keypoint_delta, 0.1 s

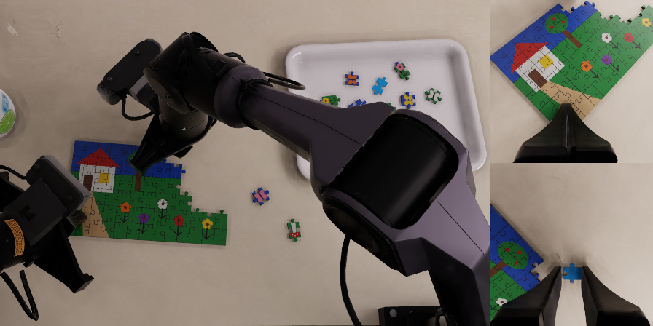R -3 824 269, 0 100 0, 66 0 76, 21. L -131 821 157, 41 85 32, 65 -3 -76, 0. Camera 836, 9 96 28, 100 -9 0

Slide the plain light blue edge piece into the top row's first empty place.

R496502494504500503497500497 L497504499495504495495504494
